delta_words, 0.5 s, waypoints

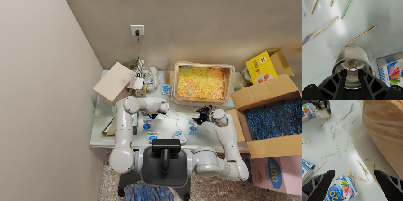R 336 1214 327, -46 84 30, 55 0 84, 69. L 2 1325 386, -23 97 7, -30 0 -96, 19. Camera 1378, -1 94 35, 100 1 0

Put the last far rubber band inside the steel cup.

R right 0 tipaway 0 open 1 L left 1 down 4 tipaway 0 open 15
